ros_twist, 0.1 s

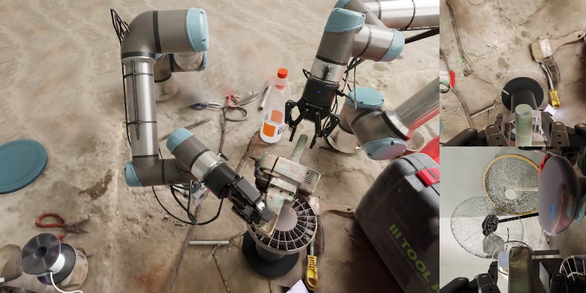R 603 218 301, 43 90 -5, -5 -3 -100, 56. L 351 244 312, 42 -4 -91, 9 100 0, 51. Camera 926 230 943, -59 -23 -78, -36 93 0

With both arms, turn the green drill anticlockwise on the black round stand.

right_twist: {linear: {x: 0.004, y: 0.008, z: -0.001}, angular: {x: 0.05, y: 0.00, z: -0.04}}
right_gripper: {position: 0.055}
left_twist: {linear: {x: 0.002, y: 0.000, z: -0.006}, angular: {x: 0.00, y: 0.00, z: 0.00}}
left_gripper: {position: 0.051}
